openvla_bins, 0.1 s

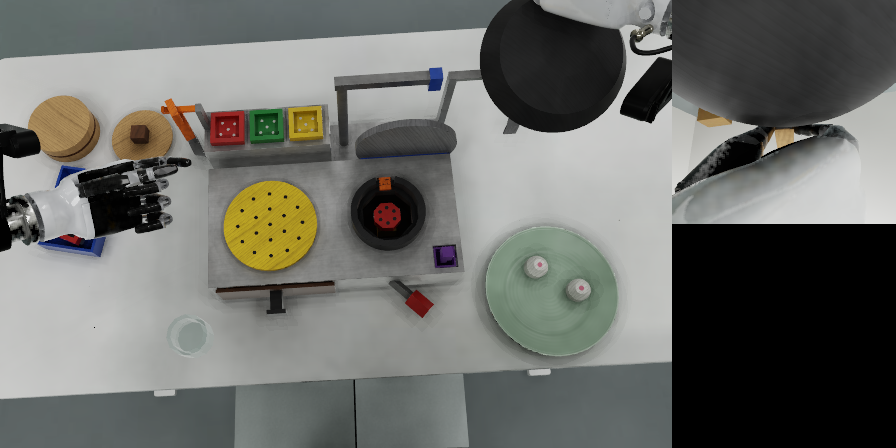R 256 -279 690, 9 -51 86, -99 -14 2, 18, tips -1 128 192, -1 167 211, -15 120 159, -37 126 154, -58 132 150. L -178 -66 698, 93 -30 -19, 12 -25 96, 35, tips 5 102 200, 7 170 213, 18 115 159, 40 119 155, 62 123 151. Camera 866, -3 -30 -95

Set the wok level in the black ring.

107 133 126 127 118 122 0 128 128 128 128 128 128 128 128 128 128 128 128 128 128 128 135 128 128 113 144 111 86 128 128 128 128 128 128 128 128 128 128 128 128 128 128 128
